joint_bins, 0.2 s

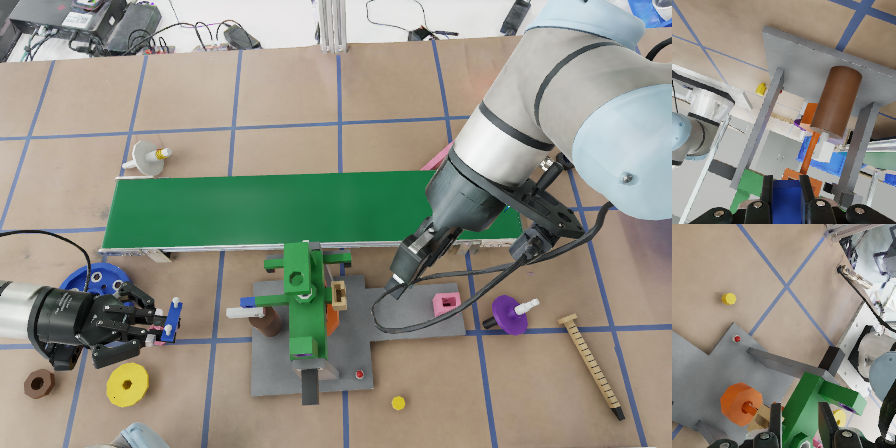R joints 96 -95 101 -72 -62 -225, 322 -81 311, -43 43 -79, -55 57 61, 28. L joints -46 -92 -133 -112 53 -36, 302 253 169, -11 -95 -30, 93 1 -36, 20. Camera 179 -22 807, 41 3 -91, -2 -100 -5

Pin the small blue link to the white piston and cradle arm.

128 129 127 129 128 129 83 127 128 129 128 128 129 0
